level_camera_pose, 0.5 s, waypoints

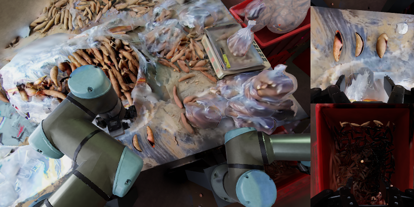R 843 997 18, 0 100 0, -35 0 94, 50. L -142 563 158, 0 100 -1, -94 0 -35, 70. Camera 1536, -1 92 39, 100 1 0
R711749254500600500465500594050 L465641289500600499406500465070

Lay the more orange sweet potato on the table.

L462638289501600500407501464070
